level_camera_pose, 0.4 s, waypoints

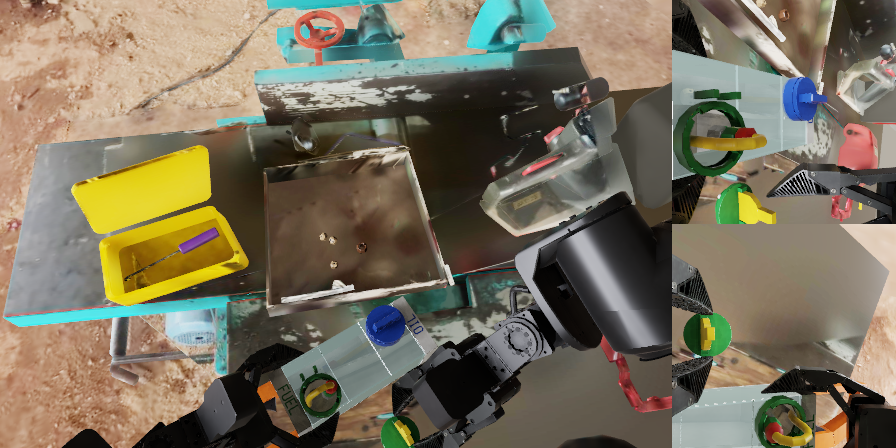R 95 693 84, -43 86 -27, -54 -1 84, 40. L -12 725 146, 75 50 44, 51 1 -86, 86. Camera 757, 0 88 48, 100 0 0
R524673271457586473446499584040 L497681286575550544551501414086

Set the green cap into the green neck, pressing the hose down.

R520681268458587472445500584041 L497682286574551544551500414045
